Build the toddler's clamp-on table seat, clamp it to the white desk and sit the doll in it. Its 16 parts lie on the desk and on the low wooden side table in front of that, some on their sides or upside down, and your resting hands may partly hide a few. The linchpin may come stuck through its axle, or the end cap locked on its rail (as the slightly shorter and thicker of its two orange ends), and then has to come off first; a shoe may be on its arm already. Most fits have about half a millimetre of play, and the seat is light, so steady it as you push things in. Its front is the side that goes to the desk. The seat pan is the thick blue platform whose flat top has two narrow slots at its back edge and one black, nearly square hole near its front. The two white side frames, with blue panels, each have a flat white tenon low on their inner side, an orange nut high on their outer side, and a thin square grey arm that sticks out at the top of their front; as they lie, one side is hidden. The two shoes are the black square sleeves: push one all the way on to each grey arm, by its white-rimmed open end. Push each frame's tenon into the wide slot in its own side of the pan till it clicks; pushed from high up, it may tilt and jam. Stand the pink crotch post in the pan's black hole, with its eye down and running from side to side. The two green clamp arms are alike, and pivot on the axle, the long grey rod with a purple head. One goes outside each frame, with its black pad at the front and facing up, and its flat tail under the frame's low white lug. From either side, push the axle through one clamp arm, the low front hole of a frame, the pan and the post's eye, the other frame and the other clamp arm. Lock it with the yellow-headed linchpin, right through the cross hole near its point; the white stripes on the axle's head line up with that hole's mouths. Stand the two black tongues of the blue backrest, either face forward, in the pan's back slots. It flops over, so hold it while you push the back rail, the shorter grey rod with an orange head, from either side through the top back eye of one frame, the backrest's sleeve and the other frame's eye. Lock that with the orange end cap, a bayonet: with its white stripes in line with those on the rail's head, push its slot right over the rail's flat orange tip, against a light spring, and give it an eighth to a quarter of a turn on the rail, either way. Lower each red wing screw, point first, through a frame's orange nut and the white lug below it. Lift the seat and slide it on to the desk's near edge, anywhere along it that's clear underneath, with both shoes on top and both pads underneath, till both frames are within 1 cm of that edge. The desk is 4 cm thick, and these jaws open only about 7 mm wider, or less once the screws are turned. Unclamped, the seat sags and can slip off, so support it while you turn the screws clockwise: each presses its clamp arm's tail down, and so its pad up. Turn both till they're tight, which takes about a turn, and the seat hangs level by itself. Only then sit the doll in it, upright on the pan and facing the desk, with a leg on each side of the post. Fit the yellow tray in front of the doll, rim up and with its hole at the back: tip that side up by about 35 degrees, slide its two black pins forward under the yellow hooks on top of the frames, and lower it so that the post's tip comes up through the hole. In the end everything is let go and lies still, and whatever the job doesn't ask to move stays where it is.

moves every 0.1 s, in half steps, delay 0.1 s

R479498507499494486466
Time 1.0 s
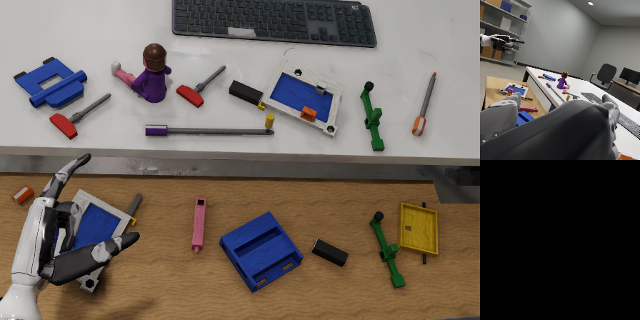C554 R604640333409488541542465584095e631654231 L476638332583484554444479580093e465660230

R459498513496490470466
R447496516497486464488
R447496518497484464500
R447502518497484464500
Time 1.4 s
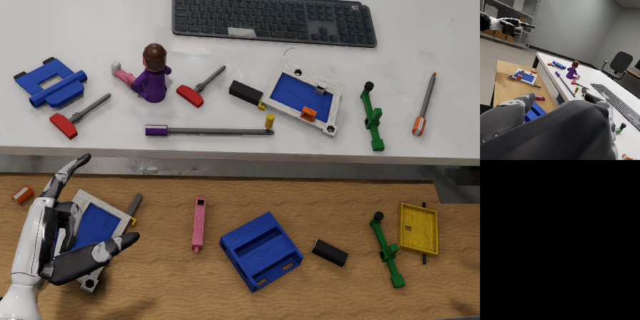C554 R597641335407507535530461587061e634653236 L476638332583484554444479580093e465660230

R447504518499484462500
R445512516497484464500
R445514516497484464500
R445520518497484464500
